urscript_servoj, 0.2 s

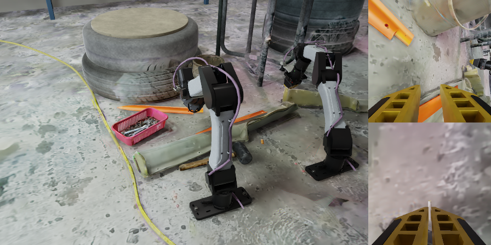R joints -24 148 137 -63 -9 -26, 525 -429 42, 32 4 -95, 6 -100 -2, 3. L joints -4 97 59 -5 35 -37, 426 103 131, 55 -62 -56, 3 -66 75, 24. Camera -586 593 788, 77 -31 -56, -37 -93 0
servoj([-0.4136, 2.5815, 2.3926, -1.1008, -0.1622, -0.4481]) # right
rq_move(248) # right
servoj([-0.0709, 1.6907, 1.0289, -0.0913, 0.6130, -0.6427]) # left
rq_move(191) # left

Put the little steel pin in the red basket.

servoj([-0.3802, 2.4209, 2.3794, -1.1673, -0.1996, -0.4868]) # right
rq_move(255) # right
